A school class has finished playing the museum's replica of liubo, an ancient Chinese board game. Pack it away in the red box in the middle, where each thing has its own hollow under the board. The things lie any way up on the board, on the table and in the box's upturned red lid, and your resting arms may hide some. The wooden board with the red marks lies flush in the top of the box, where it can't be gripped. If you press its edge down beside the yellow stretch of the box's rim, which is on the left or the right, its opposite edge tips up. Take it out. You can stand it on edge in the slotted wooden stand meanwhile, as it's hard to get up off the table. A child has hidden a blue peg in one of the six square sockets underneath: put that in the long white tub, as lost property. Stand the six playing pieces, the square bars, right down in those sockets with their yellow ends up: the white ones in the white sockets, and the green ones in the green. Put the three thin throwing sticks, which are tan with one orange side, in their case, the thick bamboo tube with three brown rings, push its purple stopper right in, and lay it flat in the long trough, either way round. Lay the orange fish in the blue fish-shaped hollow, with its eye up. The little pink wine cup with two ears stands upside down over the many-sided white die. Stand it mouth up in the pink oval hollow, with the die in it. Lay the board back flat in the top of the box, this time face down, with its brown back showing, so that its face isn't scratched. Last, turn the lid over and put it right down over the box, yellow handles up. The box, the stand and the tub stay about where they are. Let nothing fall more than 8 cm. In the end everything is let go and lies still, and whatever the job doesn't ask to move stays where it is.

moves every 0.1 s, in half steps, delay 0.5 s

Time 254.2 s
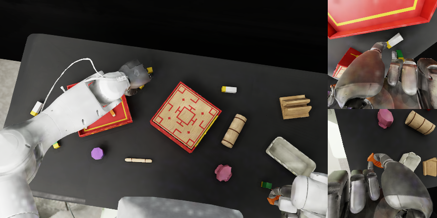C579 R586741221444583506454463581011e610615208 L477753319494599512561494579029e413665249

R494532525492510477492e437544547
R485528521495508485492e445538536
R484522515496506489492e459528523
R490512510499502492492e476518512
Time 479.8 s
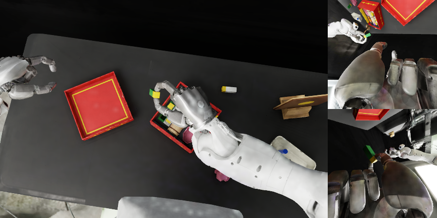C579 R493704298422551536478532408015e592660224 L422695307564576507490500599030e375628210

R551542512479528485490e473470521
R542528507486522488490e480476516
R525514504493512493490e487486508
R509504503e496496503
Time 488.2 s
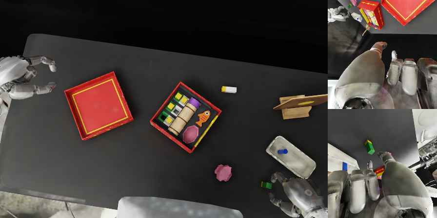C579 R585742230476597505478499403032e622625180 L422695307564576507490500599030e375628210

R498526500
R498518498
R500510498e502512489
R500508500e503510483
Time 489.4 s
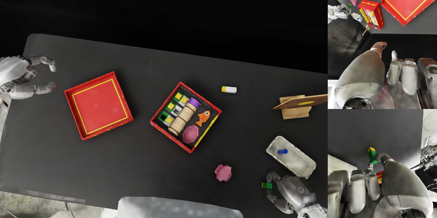C579 R585752230475597504480500402014e621634185 L422695307564576507490500599030e375628210

R500470502
R500470502
R500474502
R501474504
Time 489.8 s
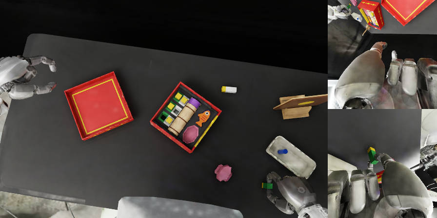C579 R585751230475597504480499402014e622633183 L422695307564576507490500599030e375628210

R500472502
R501470504
R501470504
R500472502
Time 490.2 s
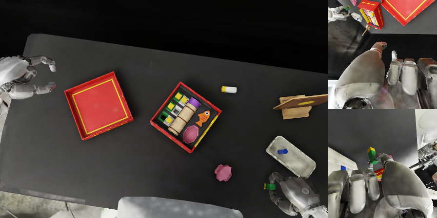C579 R585745230475597504481499402014e622631172 L422695307564576507490500599030e375628210

R500478498
R500488498
hold
hold
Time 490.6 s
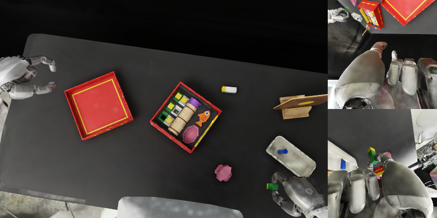C579 R585739230475597504481499402014e620635155 L422695307564576507490500599030e375628210

hold
Re500498502
R503496504498498502490e504492510
R504490511497498507490e510484523
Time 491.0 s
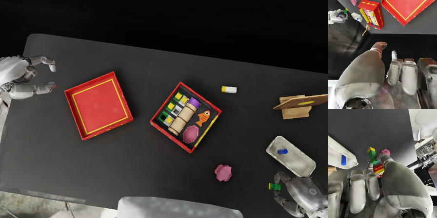C579 R585735231475597504480499402014e617638147 L422695307564576507490500599030e375628210

R501486520497498509490e514478536
R491482530496496513490e516478548
R476480541497494519490e516482560
R458476552498492523490e514488573
R437474559499492529490e511498579
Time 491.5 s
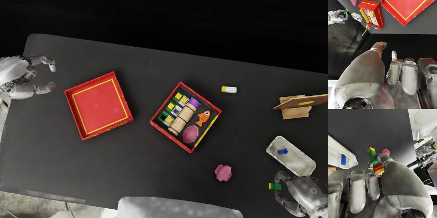C579 R585734231474596504481498402014e618636149 L422695307564576507490500599030e375628210

R412474566500494536490e506512584
R390468571501494544490e501528587
R374466568500496551490e494544584
R363460568502500557490e487558577
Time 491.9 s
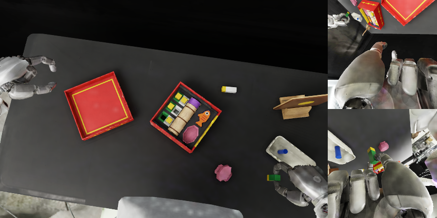C579 R582730239463593501484495401014e621633160 L422695307564576507490500599030e375628210

R363452564500504561490e479568568
R372446560499508563490e473576555
R390444555498512561490e469580542
R409446550496514560490e465578530
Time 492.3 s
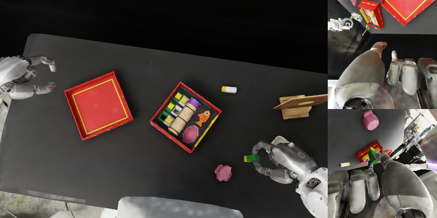C579 R563722255437578500490492401014e622636177 L422695307564576507490500599030e375628210

R431450546495516556490e465574520
R452456543494518550490e465564510
R471466533495516539490e470552503
R484478523497512529490e478538500
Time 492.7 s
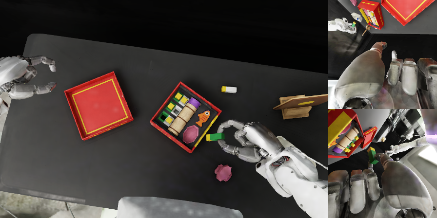C579 R535710269410543505490489401014e617650190 L422695307564576507490500599030e375628210

R492490514497508517490e486522500
R497496507499504506490e494508499
R500500502
hold
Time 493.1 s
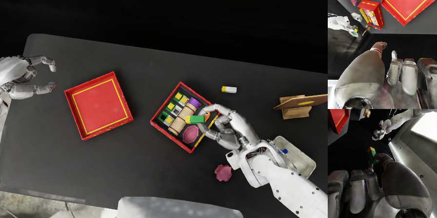C579 R522699279401506516484480403014e611664194 L422695307564576507490500599030e375628210

hold
hold
L508506497500498498500e500506498
L525522490498498486500e497530496
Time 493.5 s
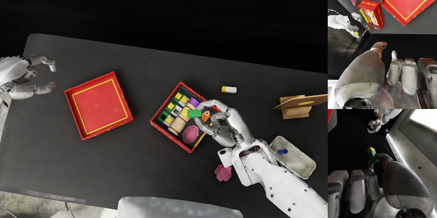C579 R521697282402495520481477404014e608669194 L422695307564576507490500599030e375628210

L552540483495498472500e497562494
L585554473493498461500e499590496
L620554467492500453500e510610498
L654540466493504444500e523626504
L679532457490508441500e540630511
L697504456492512442500e556624519
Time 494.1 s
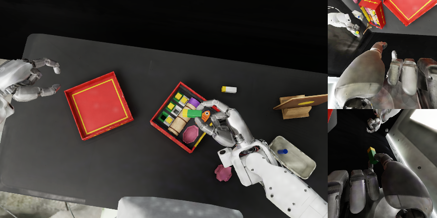C579 R521697282402495520481477405014e608669194 L426698305570571506489502599030e375633210

L699478452495514444500e567612523
L686460450496514450500e571596524
L658452453495514458500e567574525
L619456459497514468500e556552521
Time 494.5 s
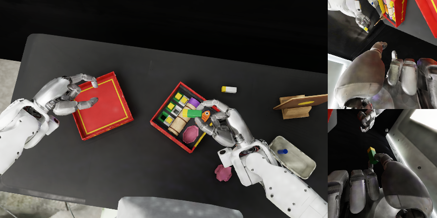C579 R521697282402495520481477405014e608669194 L453709298591542501493512599030e379655210

L571468474499508482500e535530512
L527486491501502494500e513512504
L504498499
hold
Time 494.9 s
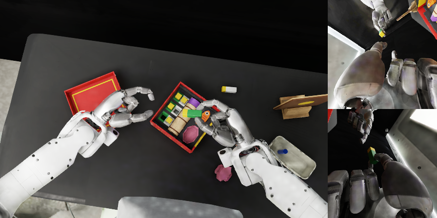C579 R521697282402495520481477405014e608669194 L493704288599505491508517598030e391677214

hold
hold
L506500499
L512500498
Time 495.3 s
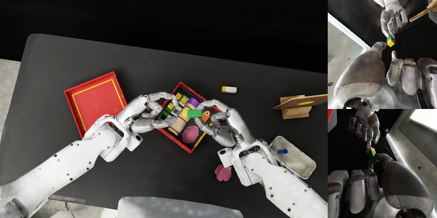C579 R521697282402495520481477405014e608669194 L505699283599494486515516598030e398684217

L514500500
L512500500
L510500500
L510500498
L510500498498500502500
L508500499
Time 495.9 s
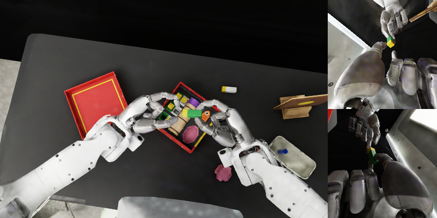C579 R521697282402495520481477405014e608669194 L507699283599494486515516598030e399684217

L504500501e509510492
L506500501e509512490
L508502497
L506500499
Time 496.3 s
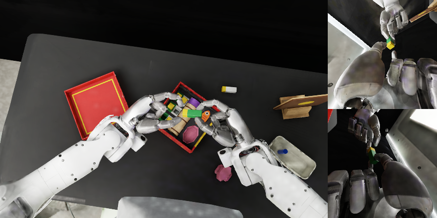C579 R521697282402495520481477405014e608669194 L509699283599494486515516598030e400685217

L506500499
L506500499
L508500499
L508500499
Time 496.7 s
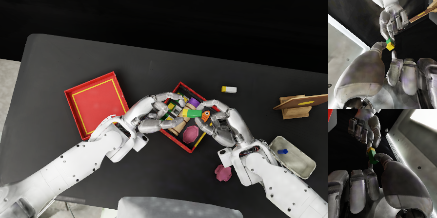C579 R521697282402495520481477405014e608669194 L510699283599495486515516598030e401686217

L506500499
L506500499
L506500501
L504500501500500500468
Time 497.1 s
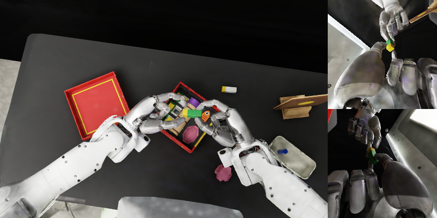C579 R521697282402495520481477405014e608669194 L511699282599495486515516597030e402687217

L502502500500500500468
L500502500500500500487
L500502500500500500487
L500502500500500500487
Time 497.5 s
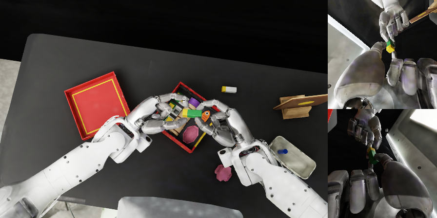C579 R521697282402495521481477405014e608669194 L513699282599495486515516597030e402687217

hold
hold
hold
hold
R500500500500500500520
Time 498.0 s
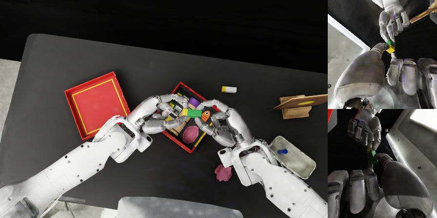C579 R521697282402495521481477405014e608669194 L513699282599494486515516598015e403688217

R500500500500500500520
R500500500500500500516
hold
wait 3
R506500499
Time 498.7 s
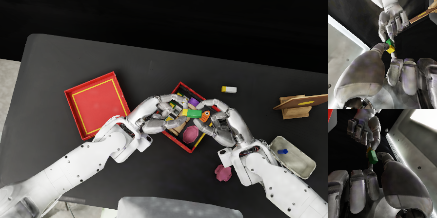C579 R521697282402495521481477405029e608669194 L513699282599495486515516598015e403688217

R512500498
R514500498
R512500498
R510502498e499512480
R510502498e496516476
R507506495
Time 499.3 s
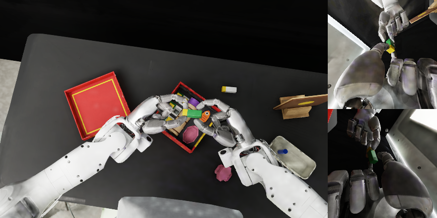C579 R521697281402495520481477404030e608669193 L513699282599494486515516598015e403688217

R508502497
R506502499
R506502499
R508500499e497512484
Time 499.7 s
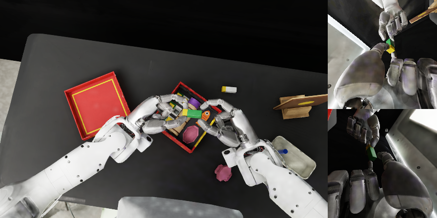C579 R524697281402495520481478404030e609669191 L513699282599494486515516598015e403688217

R508500499e497514480
R506506497
R506502499
R506502499
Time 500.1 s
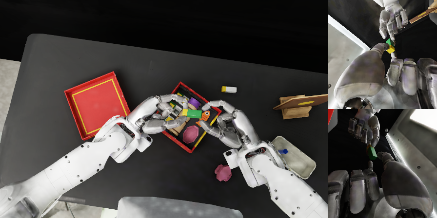C579 R525697281402495520481477404030e609670189 L513699282599494486515516598015e403688217

R506502499
R508500499e495510485
R508500499e495512483
R502504498
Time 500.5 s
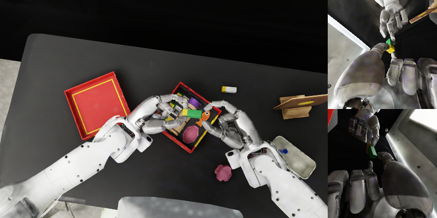C579 R526697280402495520481477404030e608671187 L513699282599494486515516598015e403688217

hold
hold
hold
R516506501499500494500e505494493
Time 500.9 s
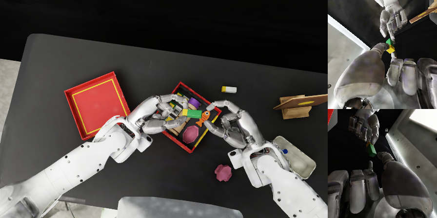C579 R528697280402495521481478404030e608672185 L513699282599494486515516598015e403688217

R562516506502502477500e519480479
R623528509502506455500e532460460
R674534507499508435500e540440447
R705532502495508422500e541426444
R720520493492510416500e536418447
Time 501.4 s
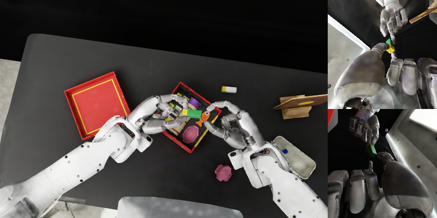C579 R529698280402496520481477404030e609672184 L513699282599494486515516598015e403688217

R713502486489512421500e529420455
R674490485487512437500e519432466
R607488488491508461500e511456482
R541496493497502484500e503482493
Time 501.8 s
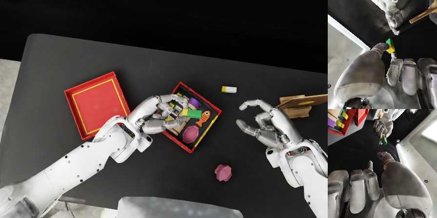C579 R557703282408532524471487405030e615663176 L513699282599494486515516598015e403688217

R508500499
hold
hold
hold
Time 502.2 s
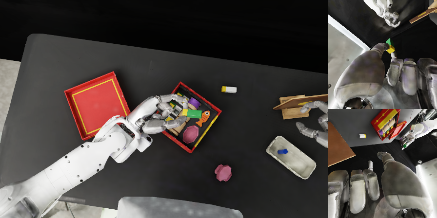C579 R599703280440576526460499409030e620648168 L513699282599494486515516598015e403688217

hold
L505500495500504502490e501498504
L521504480506514511490e502494514
L538512461512526522490e504490526
L546522450518534533490e506484535
L545536442524538545490e506478546
L533552444531540553490e507472552
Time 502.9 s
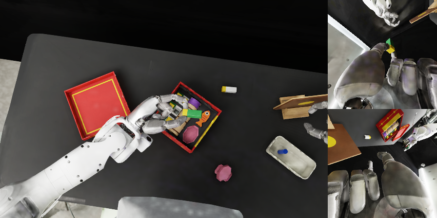C579 R600703279442577526460500409030e620647167 L514699282599495485516516597015e403687218

L515568455537540563490e507466554
L490580475543536572490e507460556
L464582502549530575490e507456552
L443574532555524574490e506454548
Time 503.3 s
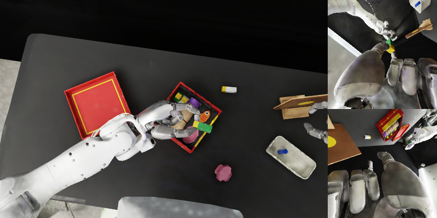C579 R600703279442577526460500409030e620647167 L521703273592517466533511594015e404685223

L429558559557516571490e503452544
L424536576555510564490e502452538
L425516584552506554490e501456530
L434500578546502545490e500462524
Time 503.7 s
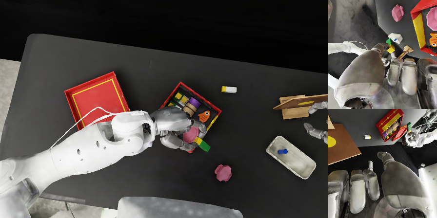C579 R600703279441577525460500408030e620647167 L521722265553574458555507583015e405676235

L450492561536502532490e501472516
L470492538521500519490e499484508
L488496514507500507490e501494504
hold
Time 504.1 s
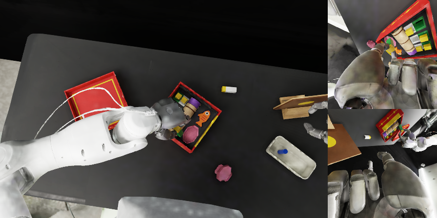C579 R600703279441577525460500408030e620647167 L505731279506599492560502580015e406667243

hold
hold
hold
L500512500
